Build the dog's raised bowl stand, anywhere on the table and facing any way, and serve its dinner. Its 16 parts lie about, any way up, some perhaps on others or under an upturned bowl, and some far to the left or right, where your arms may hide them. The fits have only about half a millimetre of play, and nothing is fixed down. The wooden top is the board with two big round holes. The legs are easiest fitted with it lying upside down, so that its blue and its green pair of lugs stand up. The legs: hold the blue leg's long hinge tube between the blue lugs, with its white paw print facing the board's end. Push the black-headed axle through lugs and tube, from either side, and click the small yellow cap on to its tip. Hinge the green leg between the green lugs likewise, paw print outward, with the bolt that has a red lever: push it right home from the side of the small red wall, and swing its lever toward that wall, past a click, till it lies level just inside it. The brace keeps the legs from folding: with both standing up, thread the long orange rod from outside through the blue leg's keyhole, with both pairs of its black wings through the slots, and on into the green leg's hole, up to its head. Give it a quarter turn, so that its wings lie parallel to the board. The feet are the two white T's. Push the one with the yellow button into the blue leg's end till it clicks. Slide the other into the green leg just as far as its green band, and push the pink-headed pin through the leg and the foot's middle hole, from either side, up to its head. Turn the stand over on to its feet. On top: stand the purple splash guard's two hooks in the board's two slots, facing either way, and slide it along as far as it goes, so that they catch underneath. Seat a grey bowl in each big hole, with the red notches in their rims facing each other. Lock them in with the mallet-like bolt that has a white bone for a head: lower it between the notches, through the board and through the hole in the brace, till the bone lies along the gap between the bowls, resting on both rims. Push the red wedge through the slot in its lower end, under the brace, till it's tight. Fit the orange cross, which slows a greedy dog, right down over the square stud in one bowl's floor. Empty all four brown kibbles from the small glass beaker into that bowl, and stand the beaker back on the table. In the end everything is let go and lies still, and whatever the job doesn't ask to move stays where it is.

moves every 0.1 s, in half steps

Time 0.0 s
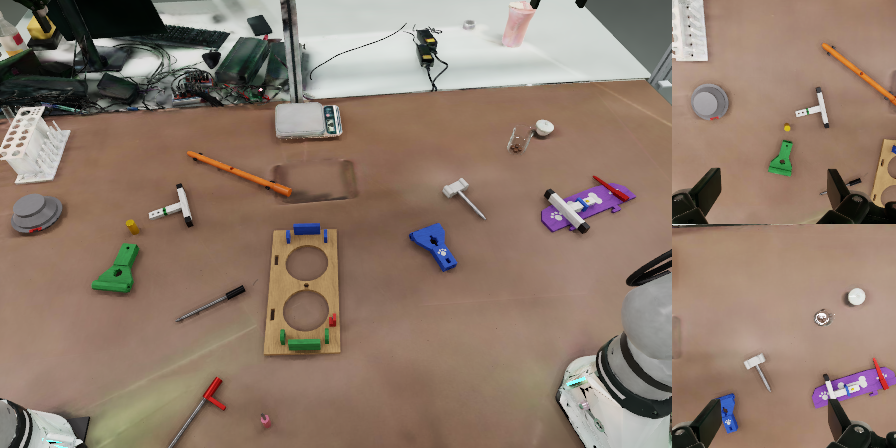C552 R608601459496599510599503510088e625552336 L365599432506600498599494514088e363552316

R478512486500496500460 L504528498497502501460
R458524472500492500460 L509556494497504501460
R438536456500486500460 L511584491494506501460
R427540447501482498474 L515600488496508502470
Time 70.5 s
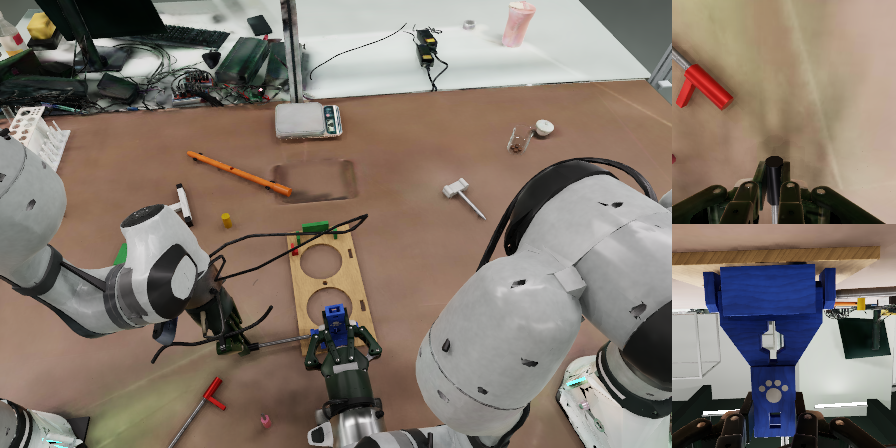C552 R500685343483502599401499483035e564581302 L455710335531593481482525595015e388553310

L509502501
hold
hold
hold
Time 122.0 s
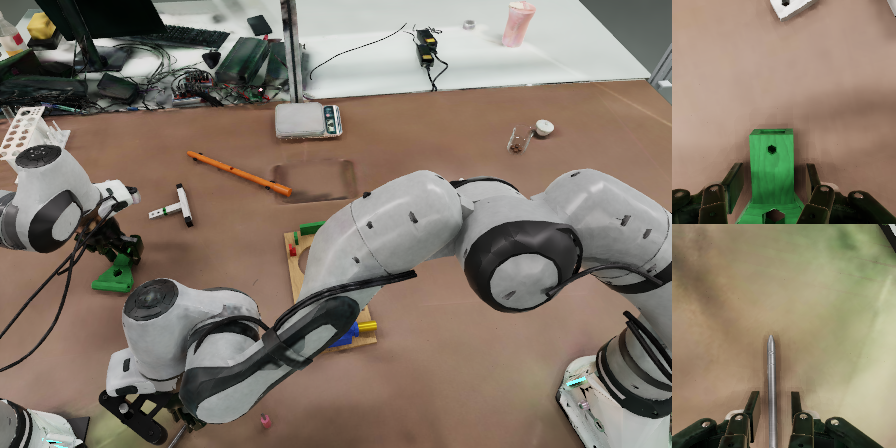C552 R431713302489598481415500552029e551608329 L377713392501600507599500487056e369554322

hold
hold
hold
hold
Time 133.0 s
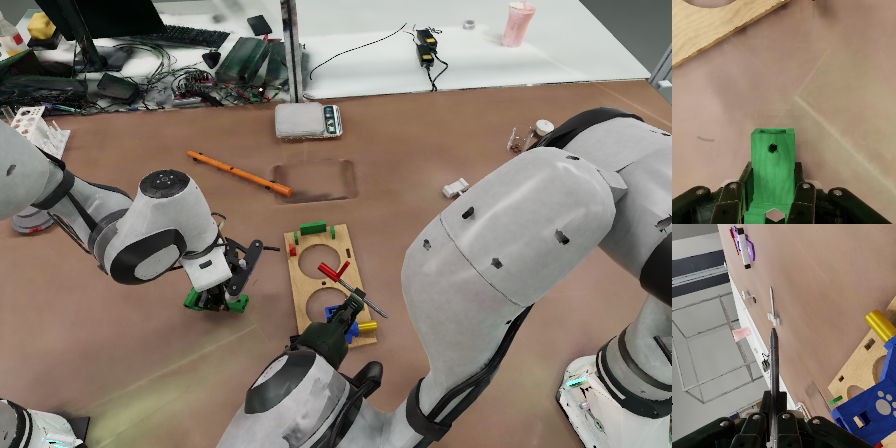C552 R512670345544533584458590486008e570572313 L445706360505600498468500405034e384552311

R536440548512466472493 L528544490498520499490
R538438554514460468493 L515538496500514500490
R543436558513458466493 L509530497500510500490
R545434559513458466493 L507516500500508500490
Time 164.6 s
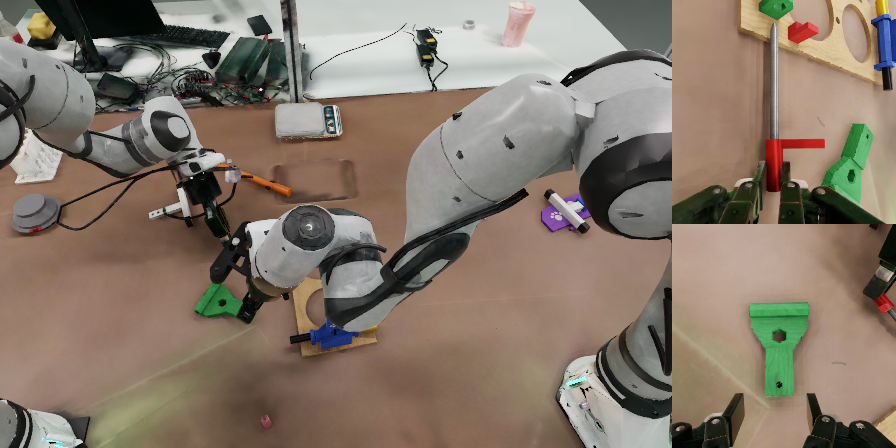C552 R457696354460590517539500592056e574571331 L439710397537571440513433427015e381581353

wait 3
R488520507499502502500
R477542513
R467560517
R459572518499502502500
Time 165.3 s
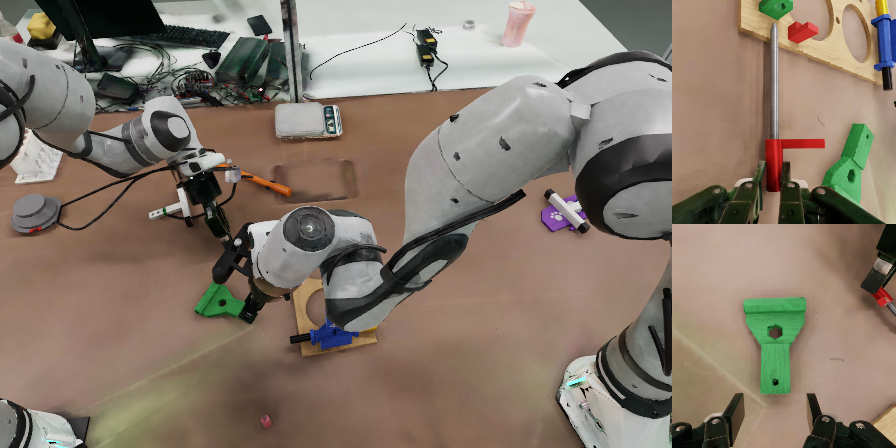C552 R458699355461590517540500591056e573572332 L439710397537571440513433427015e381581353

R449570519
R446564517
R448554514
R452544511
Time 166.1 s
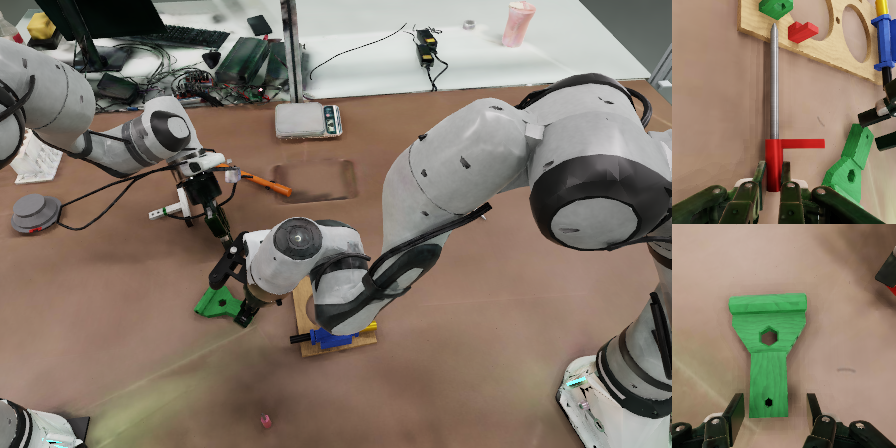C552 R454709358461591517541501591056e567580334 L439710397537571440513433427015e381581353

R465528506
R465528506
R465526506
R466526504
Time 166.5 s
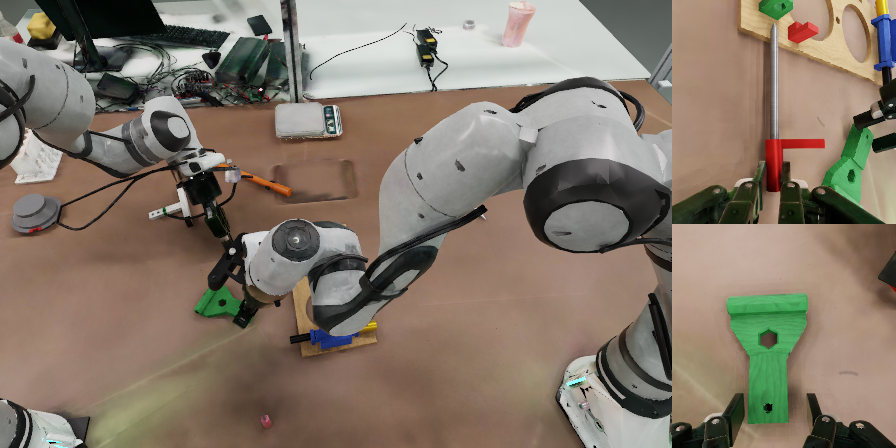C552 R453710358461591517541501591056e566581334 L439710397537571440513433427015e381581353

R469522503
R469520503
R472518503
R472518503
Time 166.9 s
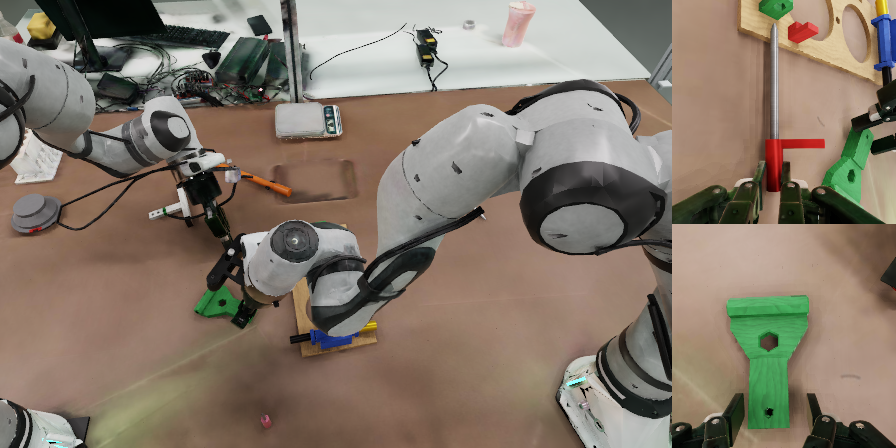C552 R452711359461590517541501591056e565582334 L439710397537571440513433427015e381581353

R474518502
R482514502
R489508502
R496500502
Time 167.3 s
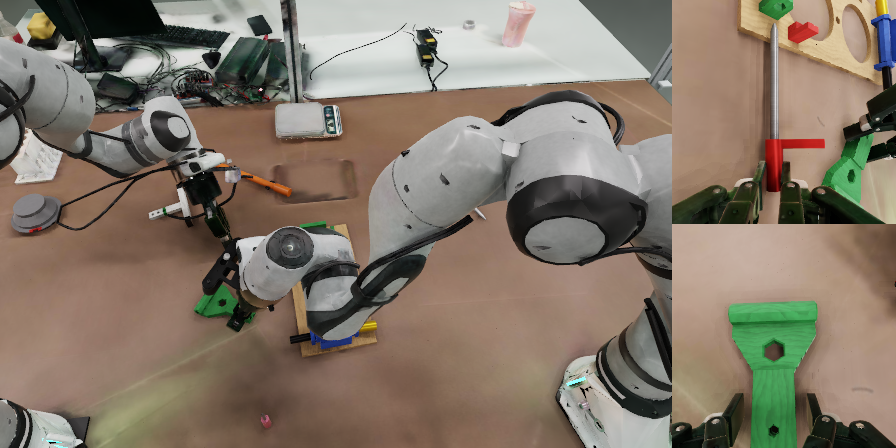C552 R449714359460590517541501591056e563585334 L439710397537571440513433427015e381581353

R501494503
R504492501
R506494499
R507494500
R508494498
R508496498
R508496498
R508496498
R508496498
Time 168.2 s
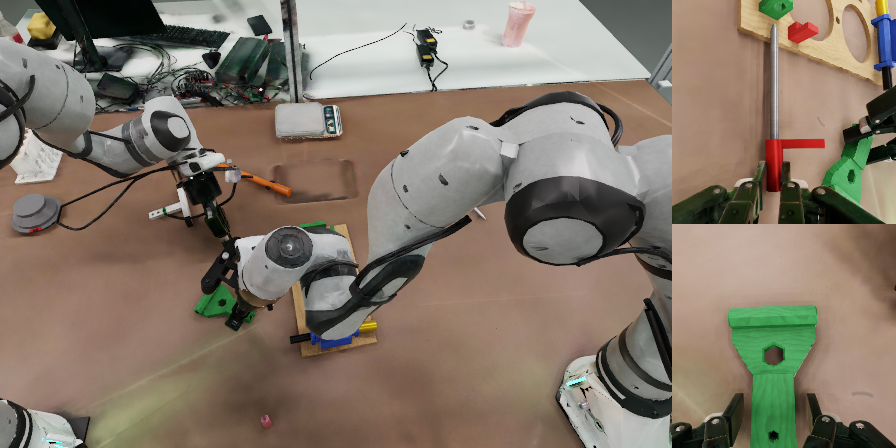C552 R448713359459590517541501591056e562586334 L439710397537571440513433427015e381581353

R508496498
R508498498
R508500498
R507500500
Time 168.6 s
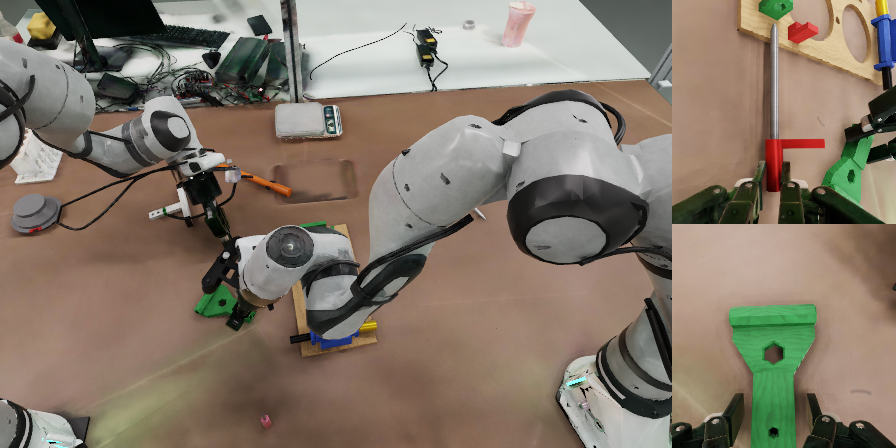C552 R449713359459590517541501591056e563585334 L439710397537571440513433427015e381581353

R504500501
hold
hold
hold
hold
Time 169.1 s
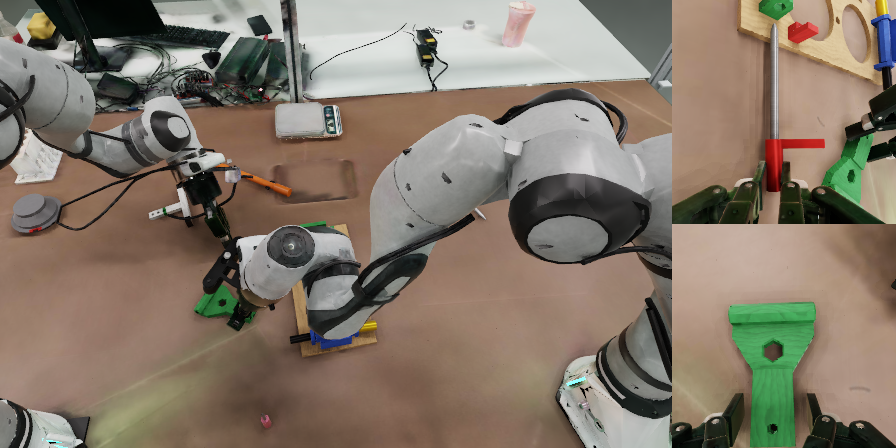C552 R449713359459590517541501591056e563585334 L439710397537571440513433427015e381581353

R499502502500502500460
R500502500500500500460
R498502499500500500460
R498502499500500500461
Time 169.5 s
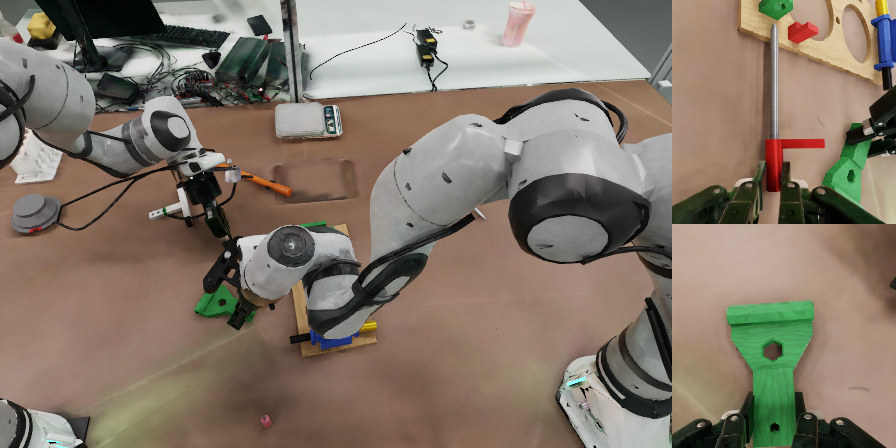C552 R449713359460590517541501591035e563585334 L439710397537571440513433427015e381581353

R498502499500500500466
R498502499500500500466
R498502499500500500466
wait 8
R498474499 L502496497
R498446499 L502492494
R504420505507490493490 L502492494
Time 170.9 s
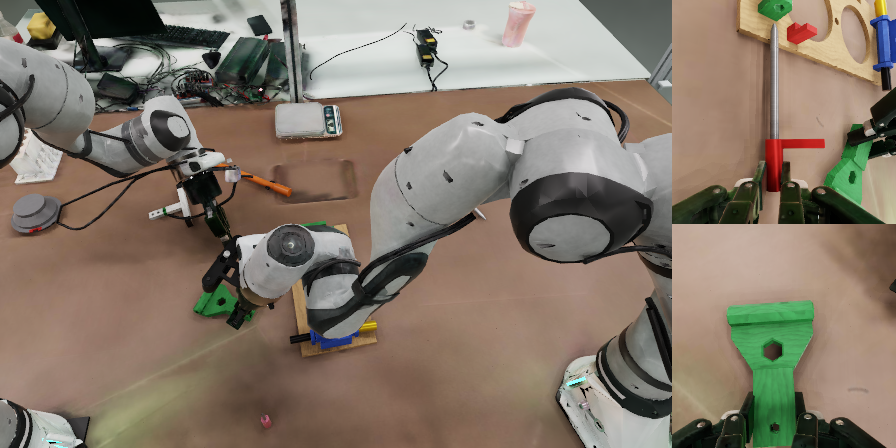C552 R449712359459590517541501591035e563584334 L439709397537571440512433427015e381581353

R512402510515480484490 L502494494
R523404523521470476490 L502496494
R530414532523464472490 L502500494
R535430538524460471490 L500500493
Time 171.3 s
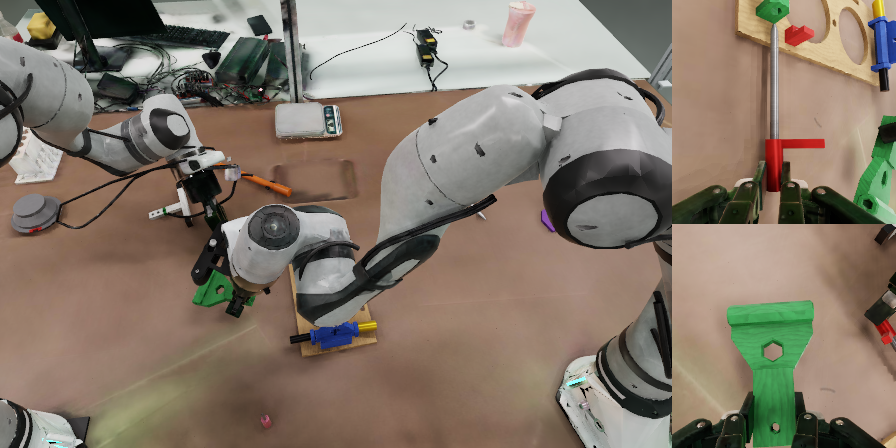C552 R452698362468592523530487595035e569577333 L439709398537571440512433427015e381580352

R534446539526460472490 L500502493
R531456540526458472490 L502502494
R528460538524458471490 L501500496
R527462535525458469490
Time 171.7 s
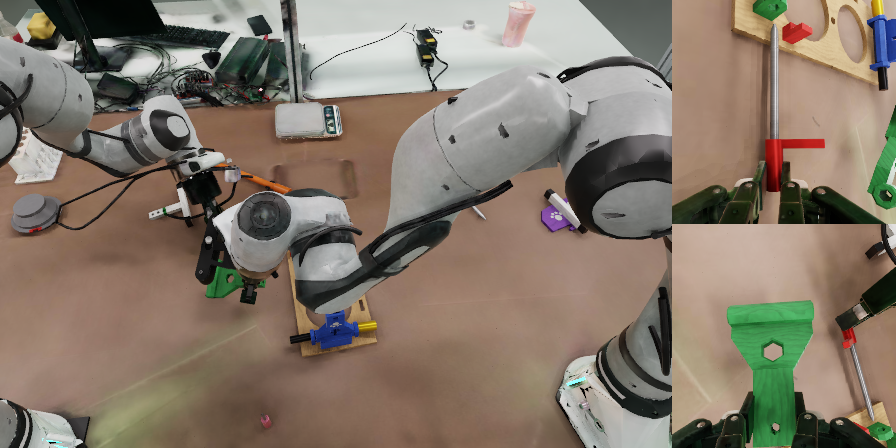C552 R458693367477593530509471595035e572573332 L439709397537571440512432427015e381580352

R525460535525458469490
R522460536525458469490
R522460536525458469490
R522462536525458469490 L501504503
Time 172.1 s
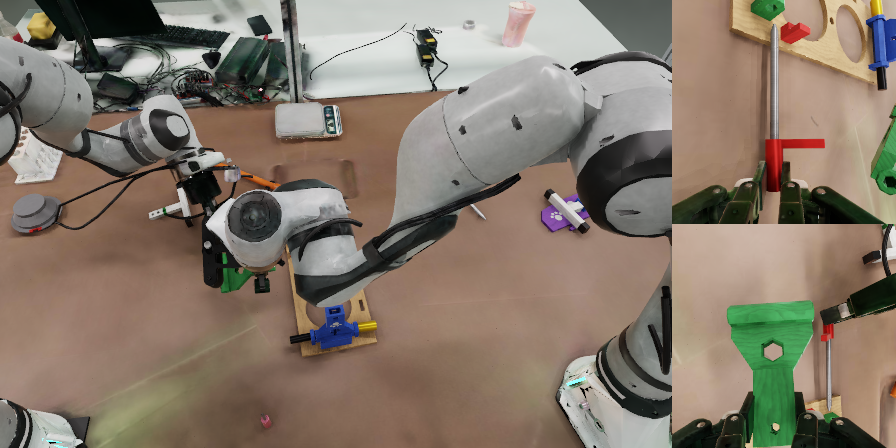C552 R462689373485591539486459590035e574571332 L439708396537571440512432427015e381580352

R521464533525458469490 L501504503
R521464530525458469490 L501504503
R522466529525458469490 L501502503
R522466529525458469490
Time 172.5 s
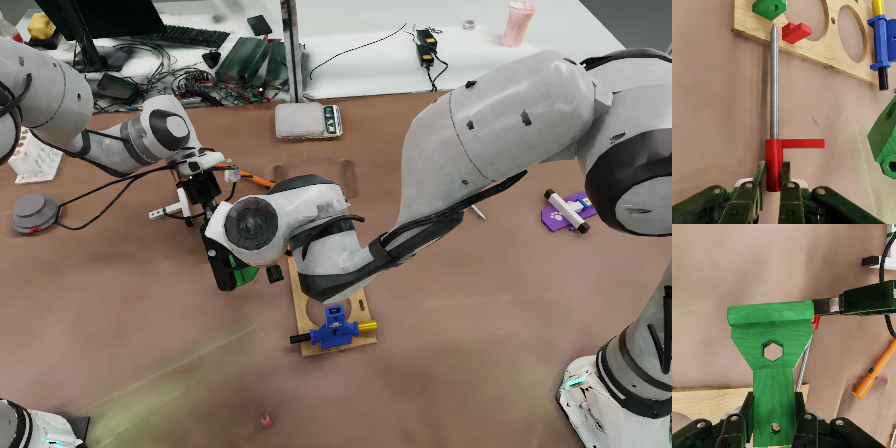C552 R466685379490587549464451579035e575570331 L439709397537571440512433427015e381580352

R525466531525458469490
R528466530525458466490
R532468531525460466490
R536468529526460464490
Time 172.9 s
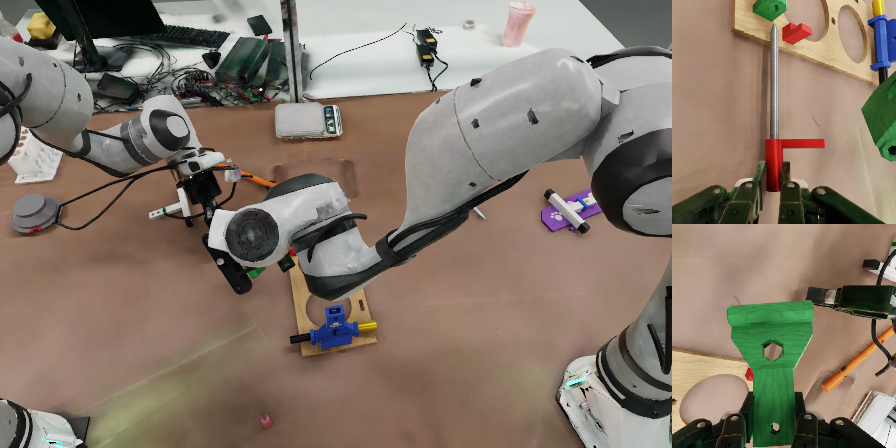C552 R469682384493581558443449564035e576569330 L439709397537571440512433427015e381580352

R539468528526458464490
R541468529526458464490
R541468529525458466490
R542468530525460466490
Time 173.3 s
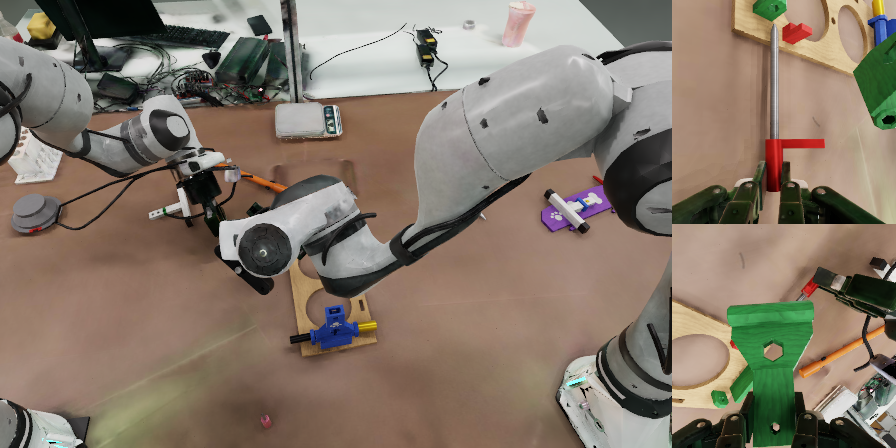C552 R473678390492573567425451545035e578567329 L439709397537571440512433427015e381580352

R544468531526460464490
R545468530526460464490
R545468530526460464490
R547468531526460464490
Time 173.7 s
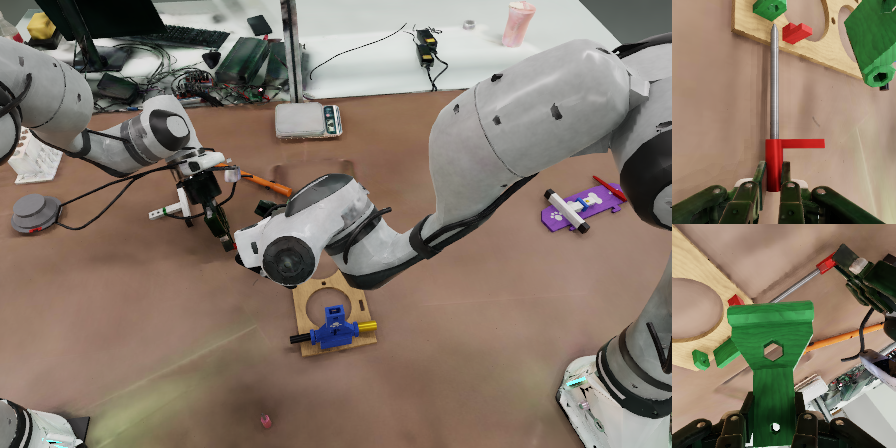C552 R478675396490565576412459523035e581565329 L439709397537571440512433427015e381580352

R548468532526460464490
R549470535524460463490
R551472536524460463490
R549484535523460465490
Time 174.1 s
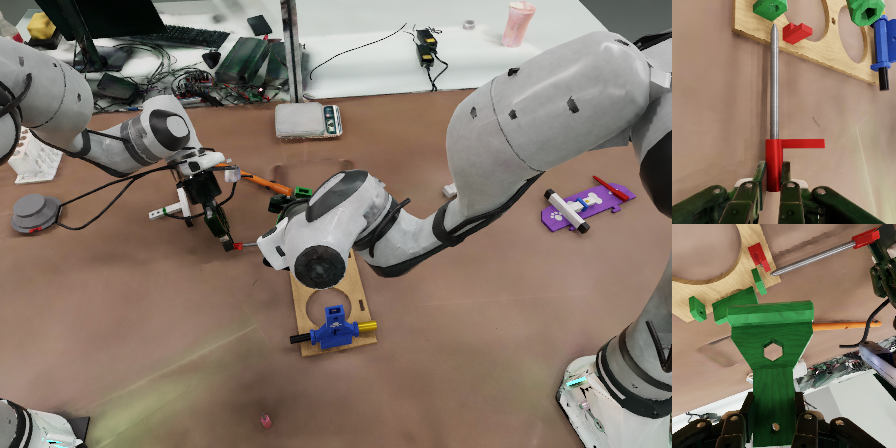C552 R483672402486556582405470505035e584563328 L439709397537571440512433427015e381580352

R546496533519464467490
R541506525514470471490
R528516512507478478490
R516520501503486485490
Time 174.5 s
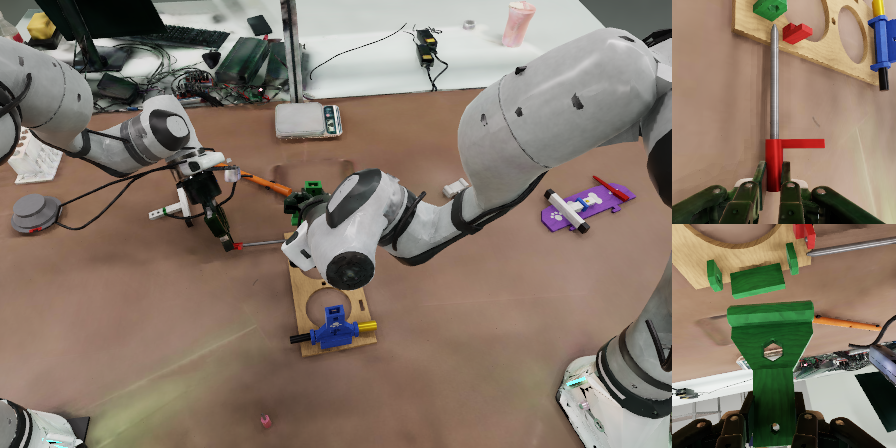C552 R489672408481549585402482488035e586561329 L439708397537571440513433427015e381580352

R508520496499490490490
R502520494498492492490
R501524496497492493490
R498528496497494493490
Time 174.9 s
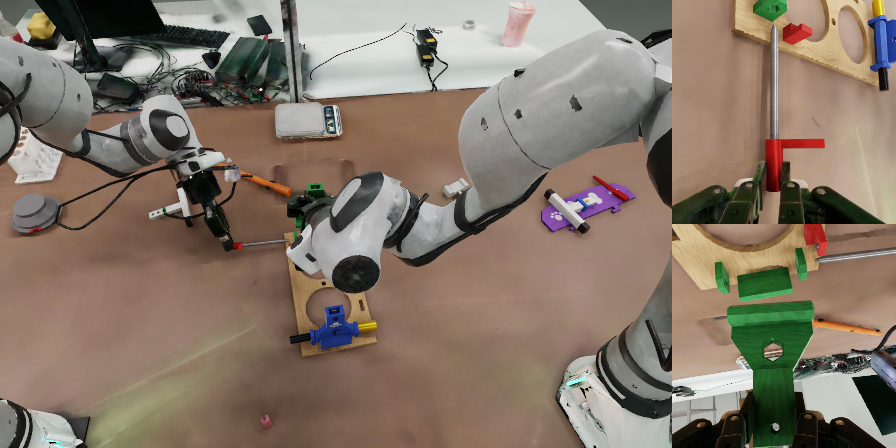C552 R490674407480548585402484486035e586562329 L439708397537571440513433427015e380580352

R498532496497494493490
R497530498498496496490
R496526499498496496490
R496520499
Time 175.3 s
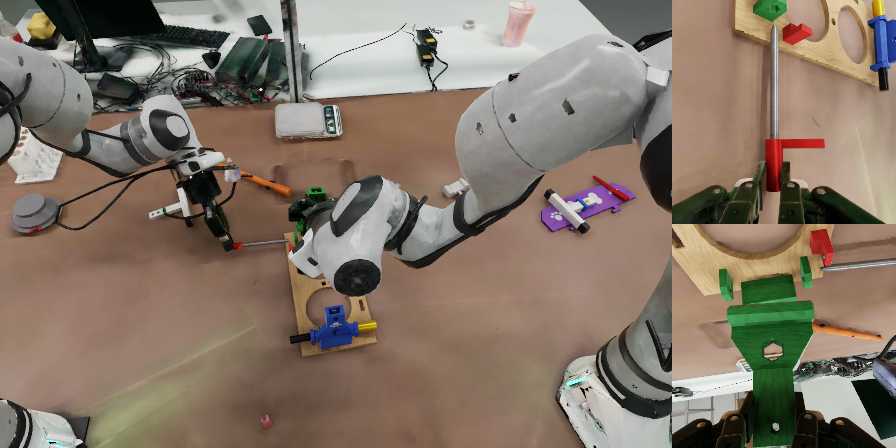C552 R490676407480549585402486485035e585562329 L439708397537571440513433427015e380580352

R496514499
R494512501
R494510501
R494512501
